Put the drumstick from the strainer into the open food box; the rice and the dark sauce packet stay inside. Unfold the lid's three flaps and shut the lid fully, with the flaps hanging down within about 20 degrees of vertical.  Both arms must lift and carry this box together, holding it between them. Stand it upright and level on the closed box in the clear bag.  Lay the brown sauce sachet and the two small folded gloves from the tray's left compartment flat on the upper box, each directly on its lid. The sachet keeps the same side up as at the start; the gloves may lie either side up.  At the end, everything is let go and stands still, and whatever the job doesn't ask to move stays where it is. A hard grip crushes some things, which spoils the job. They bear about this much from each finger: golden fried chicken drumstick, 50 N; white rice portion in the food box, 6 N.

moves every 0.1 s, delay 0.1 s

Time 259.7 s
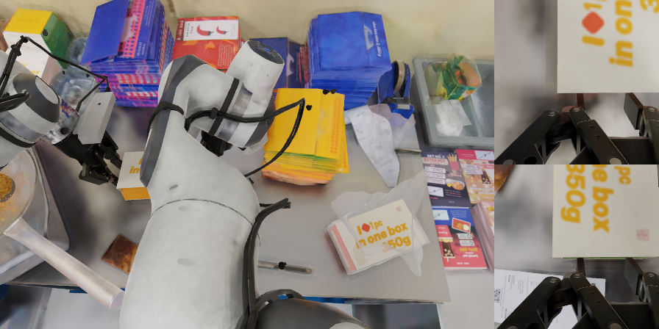C565 R468676323459588475494525597046e502569230 L421679321540589479505475403046e423535258

R513510500497499493500 L492494494496500500500
R516510500497499493500 L489495493497501501500
R518510501497499493500 L487496494497501501500
R520511500498499493500 L486496494497501502500
R519511500498498493500 L489496494497501501500
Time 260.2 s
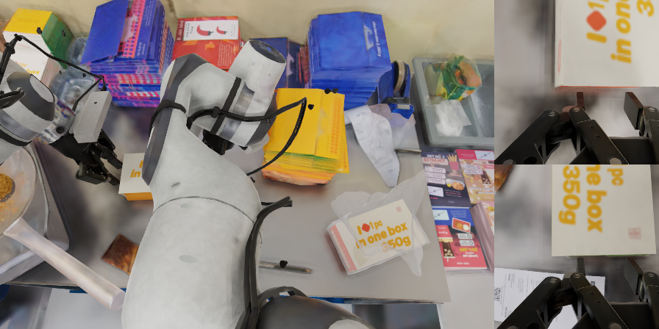C565 R469676324458587475495526597046e502569230 L420679321540589479506475403046e423535258

R517510499498498493500 L492496494497502501500
R515509498498498493500 L494497494497502501500
R514509498498498493500 L495497494497502501500
R514509498498498493500 L495497494497502501500
R514509498498498493500 L495497494497502501500
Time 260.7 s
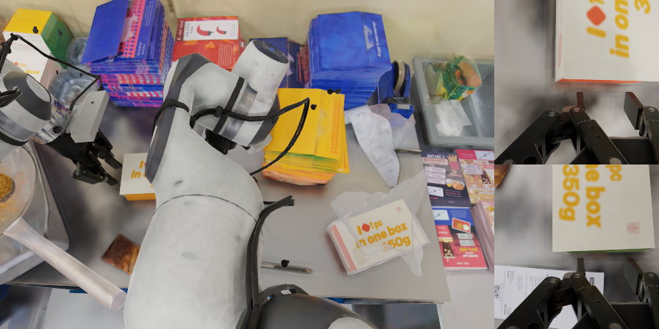C565 R470676324459587474495526596046e502569230 L419679321540589479506475403046e422535258

R511508499498498494500 L496497496
R508507501499499495500 L497498498
R504506502499500496500 L499499499
R500503503
R497501503
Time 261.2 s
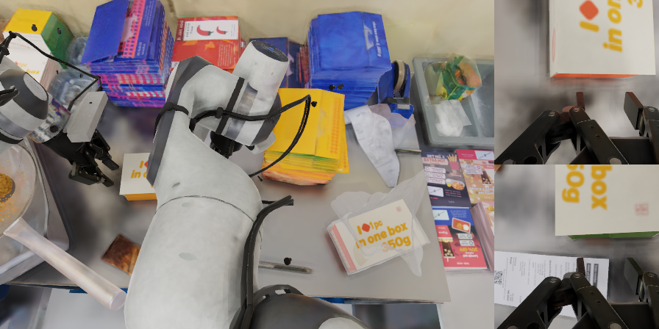C565 R474678322464589472494528596046e501571231 L417678320539589476504473404046e422534258

R496499503
R497498502
R499498501
hold
hold
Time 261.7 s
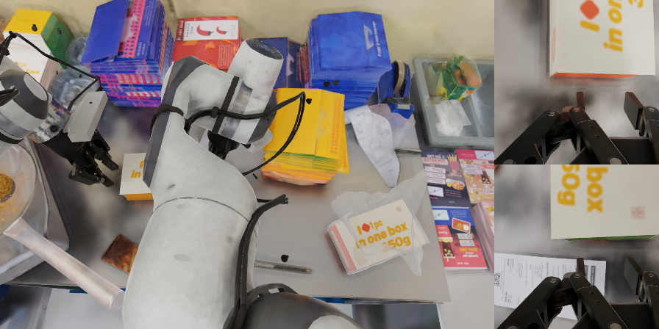C565 R474679323465589472495528596046e501572231 L417678320539589476505472404046e422534258

hold
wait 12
R497503499508500502500 L502503500508500501500
R496506499516500503500 L503507501516500502500
R494509499524500503500 L505510500524500502500
R494510495528500504500 L509508496528500501500
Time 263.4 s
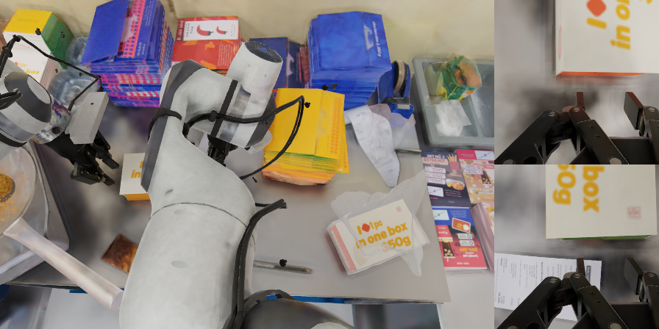C565 R473680325466591478495522597046e500572228 L417680322537591482505479402046e423534257

R497510494529501505500 L510505492529500501500
R500509495529501505500 L508502490529500501500
R503505498521501503500 L507498490521499501500
R504503501513501502500 L504496490513499501500
R502501505507501501500 L503493494507499501500
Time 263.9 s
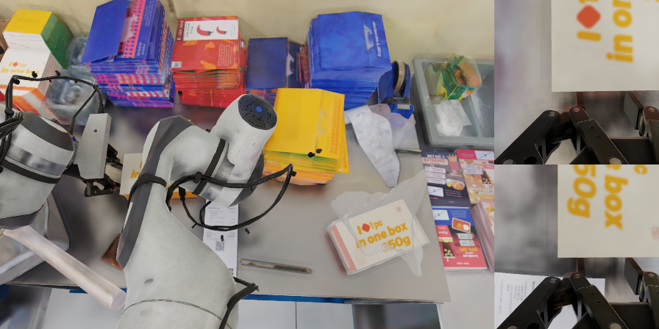C565 R469683321463593505493492599046e497572211 L421685322537592510505509400046e423531252

R500500509505501502500 L503492498505499500500
R497500509504501502500 L505493498504500500500
R494500508504501502500 L508493498504499500500
R486497506504500504500 L515492497504500498500
R477495503503500506500 L522491496503501496500
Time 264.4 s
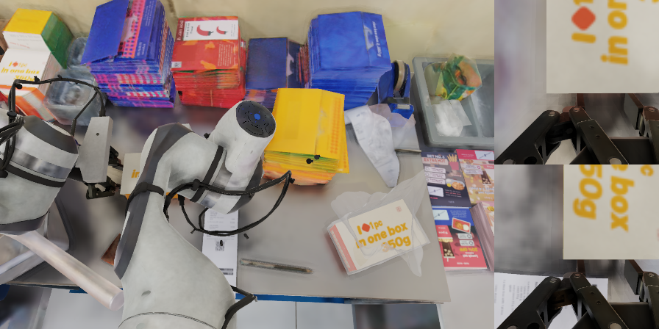C565 R469683321464593507494490599046e497572209 L422685322536593512505511401046e423531252

R471494500502499507500 L528490495503502494500
R464492498502499509500 L534489495502503493500
R464488498495499508500 L533484494495502493500
R465483498488499507500 L532480494488502493500
R465480498481499506500 L531477494481502492500
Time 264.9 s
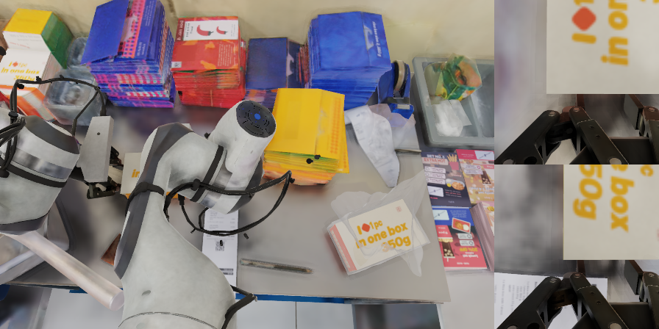C565 R469683321464593506494491599046e497572210 L422685322535593510505509401046e423531252

R466478500476499505500 L530475495477501491500
R465478501475499505500 L529476497477501491500
R464479502475500505500 L528480498476501491500
R464481502480500505500 L527487498480501492500
R463483502485501505500 L525493498484501493500
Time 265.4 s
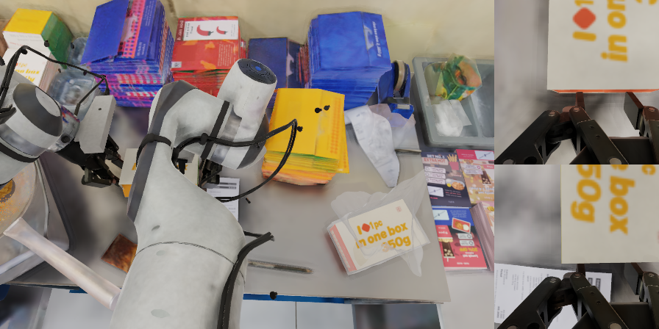C565 R470680321465591480494519598046e499572222 L423678321538591487506483402046e422531252

R462486501491501506500 L525498496489502494500
R462488499496501506500 L525499495493502495500
R463489499498501506500 L525497494495501495500
R464489498499501506500 L526495494497501495500
R473492500499501504500 L519494494497501495500
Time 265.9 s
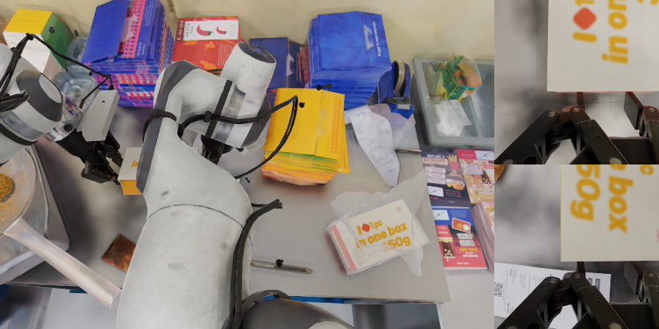C565 R470679322464589472494528596046e500572230 L423679322538590478506474404046e423534257

R481495502500501502500 L512495495498501497500
R494496504 L500496494498501497500
R504497506500501501500 L490497494
R513498507 L482497494499500498500
R515499507500501500500 L479498497
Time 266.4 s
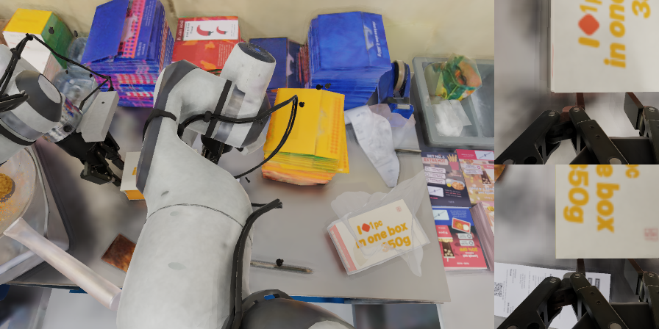C565 R470679322464589472495528596046e500572230 L422678320538589477506473404046e423534257

R514499505 L482498498
R510499502 L488498499
R507499500 L493499499
R505498499 L494499499
R507497499507499504506 L495503499506502499509
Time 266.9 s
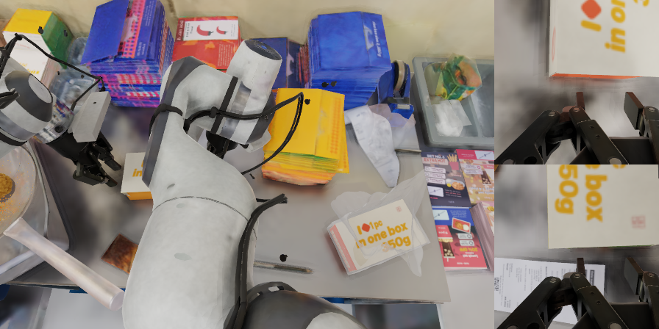C565 R472679324465589472496528596046e501572231 L419678320538589477507472404046e422534257

R507495500513499508506 L496507500511502500509
R507494500518500511512 L498511500516501500517
R502492498520502513507 L502513498518500500509
R501493496516503511506 L504509495515499500508
R501493496515503511507 L505505494514499500509
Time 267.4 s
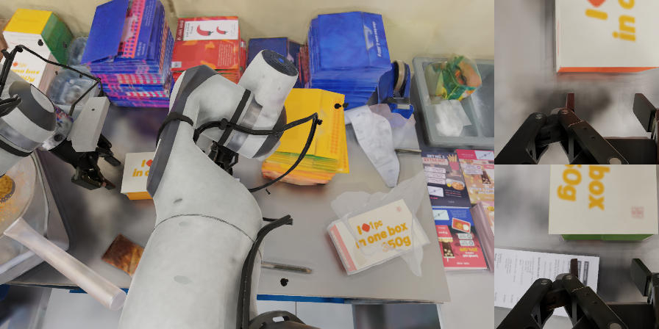C565 R475678325460590482492516598059e500570226 L417682322537592485504482402063e422534257

R501493499515503511507 L505502496514498499509
R501493502515503511506 L504501497515498499508
R503493502517503512506 L503499496512498500500
R503491502520503514506 L501497495508498500500
R503492501515503511506 L500495496506498500500
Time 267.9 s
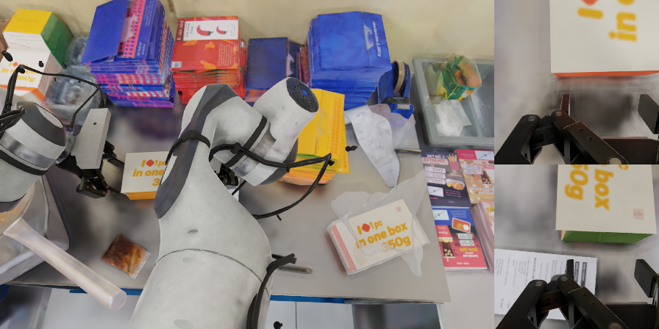C565 R476677324450586500491495600069e501566217 L419686321537593497504496400072e422533256

R503494499510503507500e502495484 L500494498505498499500
R501494500505503504500e501497490 L500494498504498499500
R499494503504503503500 L500495497504498499500
R499495504504503503500 L500495497503499500500
R499496504503503503500 L500496497
